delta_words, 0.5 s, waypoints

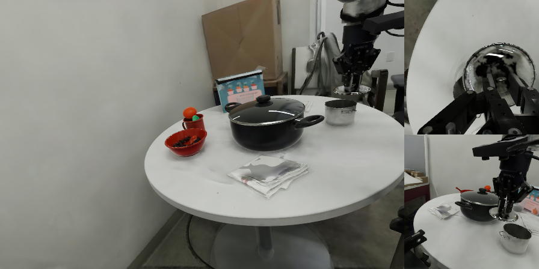R 421 193 601, -2 100 2, -99 -2 -15, 19. Camera 345, -9 40 91, 98 21 0

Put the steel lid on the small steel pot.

R right 6 down 8 away 58 tipnear 1 tipright 1 close 19
